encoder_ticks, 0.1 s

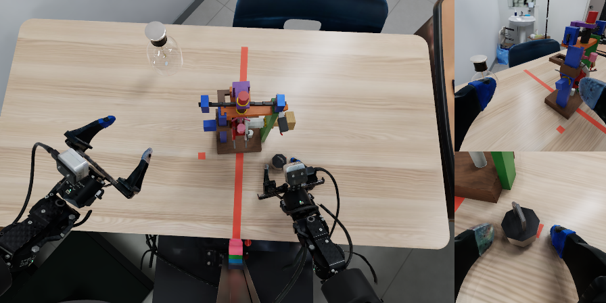R joints -6 17 -28 61 18 -2 12, 284 -112 13, 82 26 -51, 30 -95 -1, 63. L joints -1 -75 53 87 -50 -12 -55, 282 209 232, 80 -60 1, -60 -80 -1, 91. Camera 143 19 762, 22 1 -98, 6 -100 0
1983,2243,1724,2745,2257,2024,2190,63,2040,1191,2648,3042,1476,1914,1425,91

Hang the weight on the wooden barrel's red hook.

1996,2238,1723,2731,2257,2026,2191,22,2040,1191,2648,3042,1476,1914,1425,92
